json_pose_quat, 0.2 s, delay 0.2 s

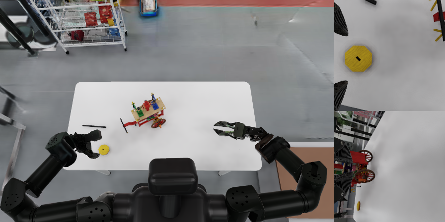R 412 -253 152, 29 82 -49, -96 25 -15, 17. L 306 417 76, 8 -24 -97, -95 -31 0, 76. Camera 29 1 1346, 37 1 -93, 1 -100 -1
{"right": {"position": [0.412, -0.253, 0.152], "rotation": [0.435, -0.557, 0.661, 0.252], "gripper": 0.017}, "left": {"position": [0.306, 0.417, 0.076], "rotation": [0.075, 0.802, -0.583, 0.105], "gripper": 0.076}}

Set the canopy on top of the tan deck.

{"left": {"position": [0.303, 0.418, 0.064], "rotation": [0.075, 0.802, -0.583, 0.104]}}
